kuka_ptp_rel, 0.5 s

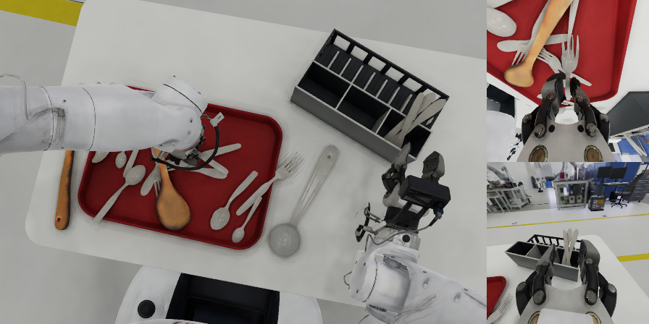R joints -29 -36 -29 -100 29 40 -81, 447 -287 199, 100 -10 2, -10 -99 -4, 44. L joints 4 -67 32 -80 -137 36 36, 386 134 65, -1 -2 -100, 93 -36 0, 8. Camera 227 -11 998, 16 4 -99, 22 -98 0

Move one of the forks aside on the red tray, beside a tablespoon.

R: GRIP(44.8)
L: PTP_REL {A1 5.97, A2 -6.89, A3 -3.33, A4 20.45, A5 -7.71, A6 0.56, A7 -1.35}
L: GRIP(0.0)
